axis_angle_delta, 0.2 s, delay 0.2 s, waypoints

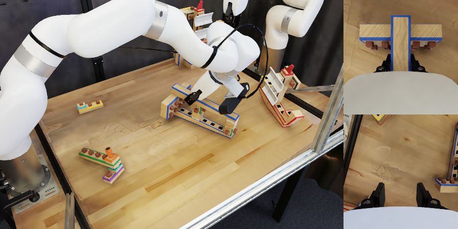R -2 -251 291, 0 0 -100, -38 92 0, 48. L -58 -31 101, 52 22 -82, 38 -93 -1, 31. Camera -679 499 700, 63 -45 -64, -58 -82 0

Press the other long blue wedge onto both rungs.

right position: 0.1 -0.1 0.1; rotation: 0.96 -0.23 0.14 0.2; gripper: 5.0
left position: -0.1 0.0 4.2; rotation: -0.87 -0.18 0.47 5.4; gripper: 0.0
